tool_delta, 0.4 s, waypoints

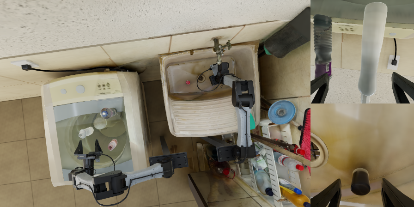R 429 1510 232, 0 99 15, 93 -6 37, 57. L -359 1186 -170, -5 20 98, -99 10 -7, 89. Camera 1379, 0 100 4, 100 0 0

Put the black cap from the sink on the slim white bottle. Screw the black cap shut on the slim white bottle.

R498500511501499499501 L482515544496500510499
